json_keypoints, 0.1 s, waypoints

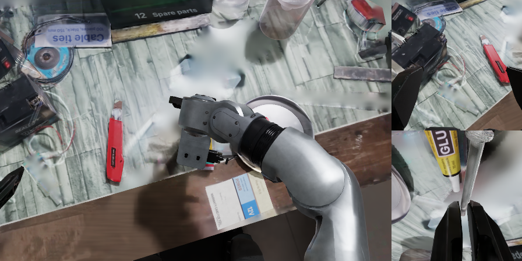R 340 -15 50, 25 -5 -97, 21 98 0, 6. L 219 290 190, 75 -28 -59, -32 -95 5, 82. Camera 159 1 713, 22 -1 -98, 3 -100 1
{"right": {"points": [309.5, -9.3, 165.8, 337.1, -27.9, 49.8, 342.4, -2.9, 49.8]}, "left": {"points": [128.4, 323.9, 261.2, 202.7, 242.0, 192.3, 234.8, 338.4, 187.4]}}

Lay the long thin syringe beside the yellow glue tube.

{"right": {"points": [296.3, 19.9, 159.3, 330.1, 10.2, 44.1, 330.5, 30.2, 44.3]}, "left": {"points": [128.3, 324.0, 261.3, 202.7, 242.2, 192.3, 234.8, 338.7, 187.5]}}
